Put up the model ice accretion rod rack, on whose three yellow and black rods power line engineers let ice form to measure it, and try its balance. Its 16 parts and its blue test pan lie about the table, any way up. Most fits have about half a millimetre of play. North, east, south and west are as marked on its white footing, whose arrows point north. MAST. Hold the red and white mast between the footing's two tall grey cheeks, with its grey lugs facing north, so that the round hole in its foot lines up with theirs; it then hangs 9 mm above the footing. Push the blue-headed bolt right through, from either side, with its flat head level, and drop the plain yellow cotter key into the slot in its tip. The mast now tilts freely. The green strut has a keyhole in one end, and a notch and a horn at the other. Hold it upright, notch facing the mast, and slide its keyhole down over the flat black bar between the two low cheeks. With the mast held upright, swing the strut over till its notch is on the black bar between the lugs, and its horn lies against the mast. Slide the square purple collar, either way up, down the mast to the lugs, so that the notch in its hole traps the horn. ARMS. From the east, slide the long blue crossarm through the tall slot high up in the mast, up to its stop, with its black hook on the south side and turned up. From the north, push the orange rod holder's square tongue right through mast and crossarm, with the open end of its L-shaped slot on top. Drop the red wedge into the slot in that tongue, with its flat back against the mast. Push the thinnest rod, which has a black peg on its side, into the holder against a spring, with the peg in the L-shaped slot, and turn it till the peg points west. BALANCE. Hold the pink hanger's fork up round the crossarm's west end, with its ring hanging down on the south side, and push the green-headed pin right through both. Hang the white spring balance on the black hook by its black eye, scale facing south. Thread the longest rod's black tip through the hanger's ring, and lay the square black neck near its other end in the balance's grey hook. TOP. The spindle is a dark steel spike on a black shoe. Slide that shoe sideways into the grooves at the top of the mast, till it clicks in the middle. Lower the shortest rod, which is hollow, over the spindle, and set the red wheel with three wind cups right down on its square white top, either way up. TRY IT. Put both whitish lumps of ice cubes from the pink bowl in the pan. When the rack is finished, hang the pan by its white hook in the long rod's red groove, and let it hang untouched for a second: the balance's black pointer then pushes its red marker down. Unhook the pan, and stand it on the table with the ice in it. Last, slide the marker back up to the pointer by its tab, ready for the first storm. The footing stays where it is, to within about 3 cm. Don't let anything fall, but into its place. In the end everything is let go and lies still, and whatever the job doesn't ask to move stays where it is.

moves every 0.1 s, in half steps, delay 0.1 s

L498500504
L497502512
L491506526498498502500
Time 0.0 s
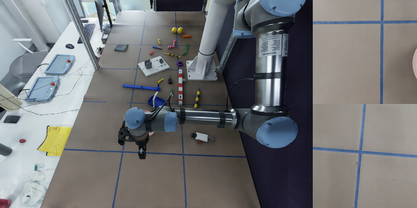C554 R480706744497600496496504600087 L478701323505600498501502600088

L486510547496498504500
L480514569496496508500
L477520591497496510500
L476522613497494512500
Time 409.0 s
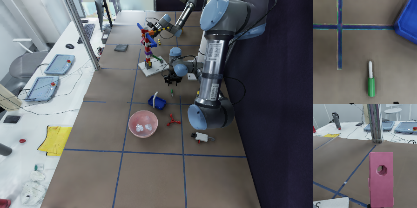C554 R461716581427550454455515588013 L525735464500600500400500500057

R415374408486502583490
R432386429486508571490
R449402449487510559490
R464422466488510547490
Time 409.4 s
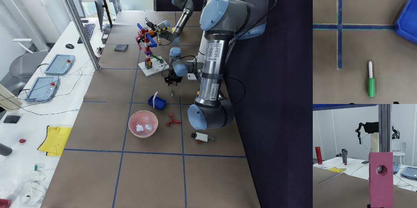C554 R450701568415519451451503587013 L525735464500600500400500500057

R477444477492508532490
R487466487495506520490
R494482492497504510490
R498492496
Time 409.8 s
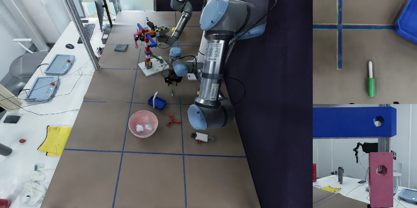C554 R446693565411503454454499589013 L525735464500600500400500500057

R500496496
R500500498
hold
hold
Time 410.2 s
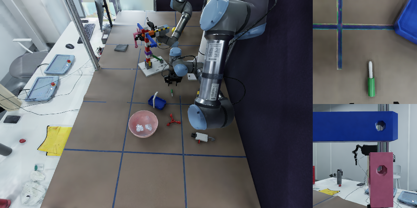C554 R446692565411502455455499589013 L525735464500600500400500500057

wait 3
R500498500
R500496500500500502490
R500494500
R500492500
R500490500498500504490
R500490500
R500490500
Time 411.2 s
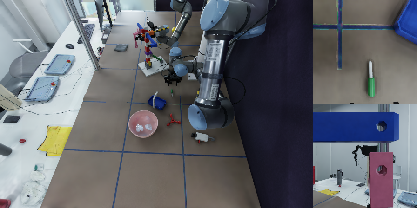C554 R446692565411501455455499589013 L525735464500600500400500500057

R500490502
R502490502
R502490502498500502490
R502488502
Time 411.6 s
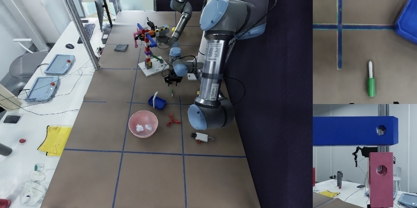C554 R446691565411500454454499589013 L525735464500600500400500500057

R500492502
R500490502
R500490502
R500490502
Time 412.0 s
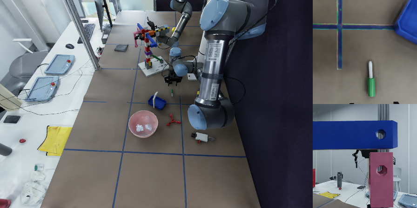C554 R446690565411499454454499589013 L525735464500600500400500500057

R500490502500502502490
R498490502
R498488502
R498488502
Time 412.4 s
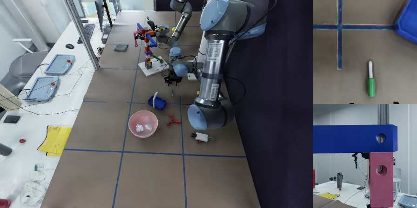C554 R446689565411499455455499589013 L525735464500600500400500500057

R500490500
R500490502
R498490502
R498490502
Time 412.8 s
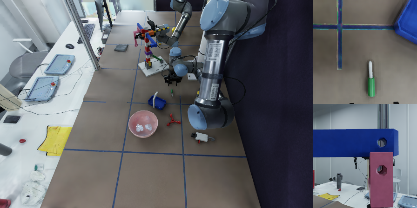C554 R446688565411499455455499589013 L525735464500600500400500500057

R498490502
R498492502
R498494504
R498494504
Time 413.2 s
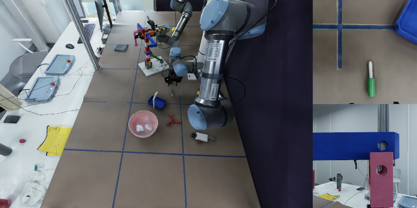C554 R446687564411499455455499589013 L525735464500600500400500500057

R498496504
R498496502
hold
hold
hold
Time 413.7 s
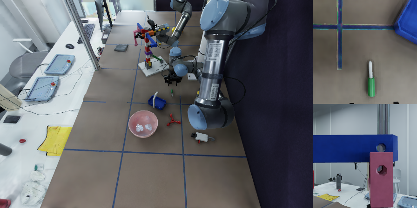C554 R446687565411499455455499589013 L525735464500600500400500500057

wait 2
R500496500
R500492500
R500482500
R500474500
R500472500
R500474500
R500482500
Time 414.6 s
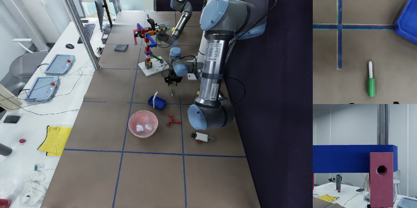C554 R446684565411498455455499589013 L525735464500600500400500500057

R500488500
R500494500
hold
hold
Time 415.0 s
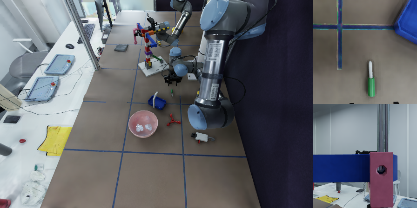C554 R446682565411498455455499589013 L525735464500600500400500500057

hold
hold
L500512500500500500486
L500522500500500500486
L500534500500500502486
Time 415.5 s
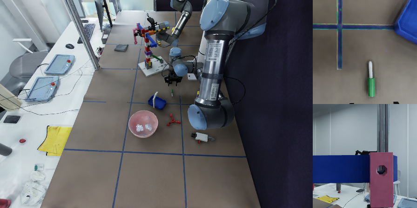C554 R446682565411499455455499589013 L525735464500600500400500500057

L500540500
L500542500
L500542500
L502540500
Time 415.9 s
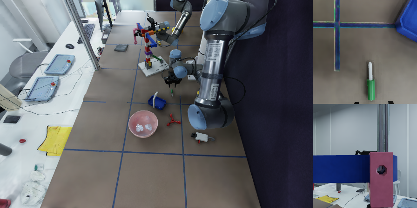C554 R446682565411499455455499589013 L525739464500600500400500500043

L502536500
L502532500
L500530500
L500526500
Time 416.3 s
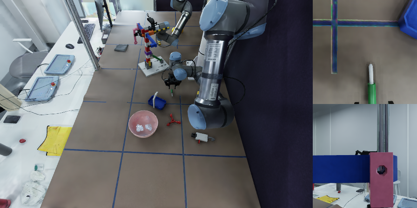C554 R446682565411499455455499589013 L525744464500600500400500500043

L500524502
L500522502
L500520502
L502518502
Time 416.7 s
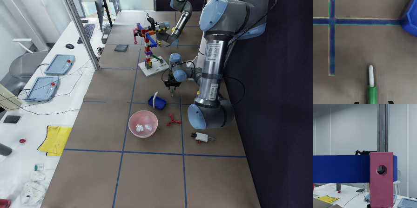C554 R446682565411499455455499589013 L525746464500600500400500500043

L502516500
L502516500
L500514500
L500512500
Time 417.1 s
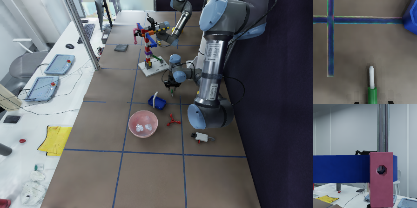C554 R446682565411499455455499589013 L525748464500600500400500500043

L500510502
L500510502
L502510502
L502510502
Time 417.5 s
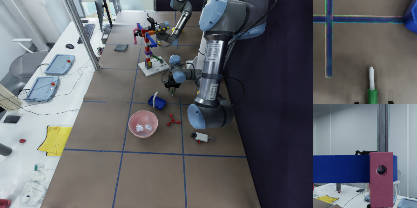C554 R446682565411499455455499589013 L525750464500600500400500500043

L502510502
L500510502
L500510502
L500508500
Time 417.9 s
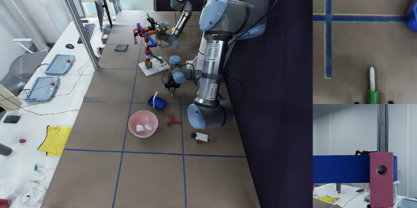C554 R446682565411499455455499589013 L525751464500600500400500500043

L500508500
L502508500
L502508500
L502506502
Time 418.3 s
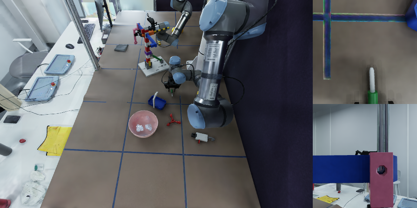C554 R446682565411499455455499589013 L525751464500600500400500500043

L502504502
L500504502
hold
hold
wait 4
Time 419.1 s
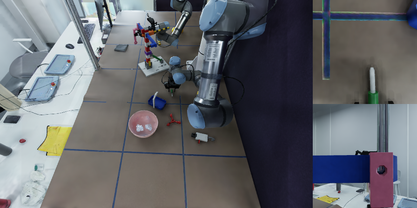C554 R446682565411499455455499589013 L525752464500600500400500500043

L500498500500500500460
L500498500500500500460
L500498498500500500460
L500498498
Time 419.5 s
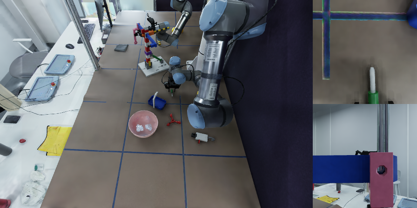C554 R446682565411499455455499589013 L525752464500600500400500500036

L500498498500500500471
L500500498500500500486
L500500498500500500486
L500500500500500500486
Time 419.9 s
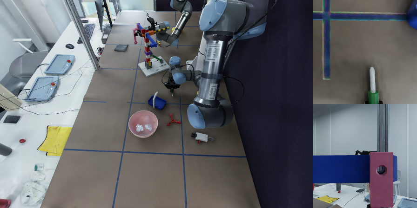C554 R446682565411499455455499589013 L525752464500600500400500500013

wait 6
L500490500
L500478500
L500452500
L500430498
L500412498
L500400498
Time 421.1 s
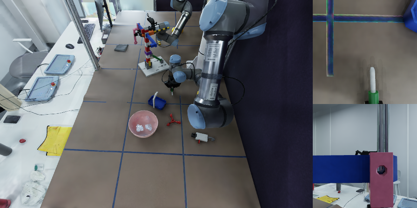C554 R446682565411499455455499589013 L525747464499600500400499500013

L500410498
L500422498
L500446496
L500466496
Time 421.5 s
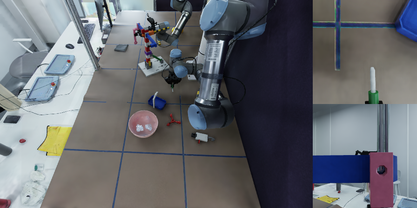C554 R446682565411499455455499589013 L525737464499600500400499500013

L500482496
L500492498
L500496498
hold
